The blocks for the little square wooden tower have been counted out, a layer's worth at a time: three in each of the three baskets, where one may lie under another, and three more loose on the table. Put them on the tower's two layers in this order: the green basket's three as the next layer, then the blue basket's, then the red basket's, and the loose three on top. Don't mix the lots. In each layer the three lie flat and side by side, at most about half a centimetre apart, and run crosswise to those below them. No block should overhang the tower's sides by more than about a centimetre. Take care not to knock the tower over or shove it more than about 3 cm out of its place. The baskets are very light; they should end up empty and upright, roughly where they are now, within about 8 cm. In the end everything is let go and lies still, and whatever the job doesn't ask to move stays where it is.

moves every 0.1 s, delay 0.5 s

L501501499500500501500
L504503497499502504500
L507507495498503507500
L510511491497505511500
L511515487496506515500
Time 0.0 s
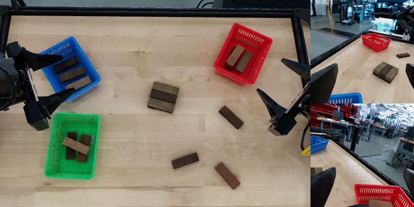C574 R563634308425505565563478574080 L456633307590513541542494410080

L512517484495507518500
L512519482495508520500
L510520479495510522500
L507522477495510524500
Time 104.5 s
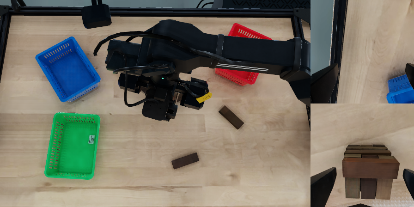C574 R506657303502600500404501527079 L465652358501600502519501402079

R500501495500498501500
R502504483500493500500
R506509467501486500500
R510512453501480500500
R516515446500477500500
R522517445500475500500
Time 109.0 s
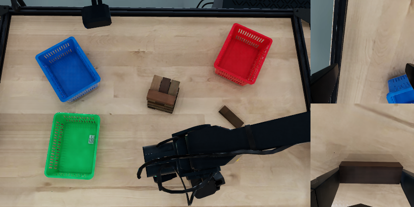C574 R522673266501600501405502468067 L465652358501600502519501402079

R477478534500515500490
R477474544500518500490
R478471551500520500490
R483470555500521500490
R489471555500521500490
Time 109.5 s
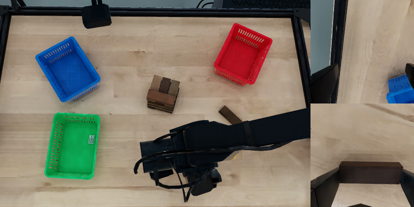C574 R519671268500600500404500472067 L465652358501600502519501402079

R495474552500520500490
R499477545500517501490
R503483535500513500490
R503490521500508500490
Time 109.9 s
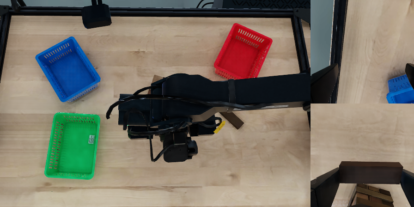C574 R510661286500600500400500497067 L465652358501600502519501402079

R501496508
R500500502
hold
hold
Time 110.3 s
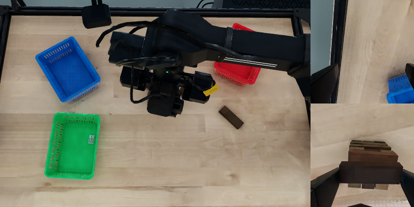C574 R507652305501600500403501523067 L465652358501600502519501402079

hold
hold
hold
R499506501
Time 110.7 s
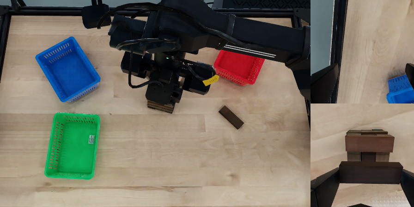C574 R508650309501600500404501528067 L465652358501600502519501402079

R499511501
R500511500
R500510499
R500510500
R500511500
R500507500
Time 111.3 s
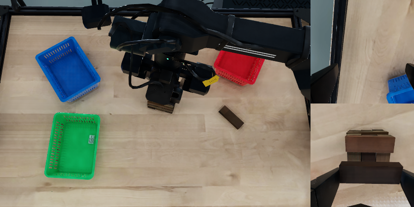C574 R508651309501600500404501528067 L465652358501600502519501402079

R500506500
R500507500
R500508500
R500505500
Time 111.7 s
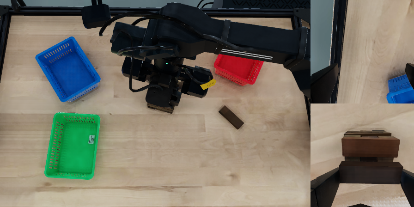C574 R508656309501600500404501528067 L465652358501600502519501402079

R500503499
R500503497
R500503497
R500504499
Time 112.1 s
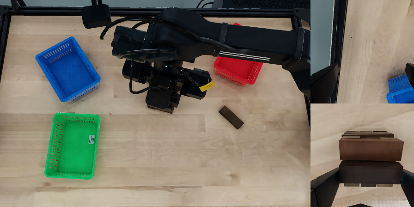C574 R508659309501600500404501528067 L465652358501600502519501402079

R500502500500501500514
R500501500500501500513
R501501500500500500510
hold
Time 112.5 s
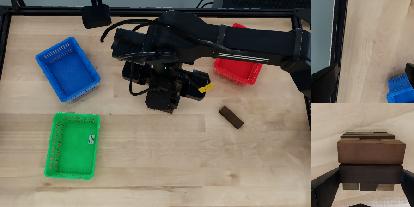C574 R508660309501600500404501528067 L465652358501600502519501402079

hold
hold
hold
R501494500
